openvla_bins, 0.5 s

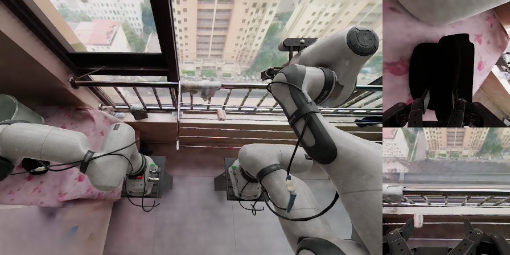R 366 -219 653, 2 -11 99, 100 2 -2, 89. L -961 190 796, 37 1 93, 68 -69 -27, 46. Camera 1768, -1 -40 -92

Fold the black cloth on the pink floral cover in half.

128 128 128 128 128 128 255 136 128 107 109 106 137 194
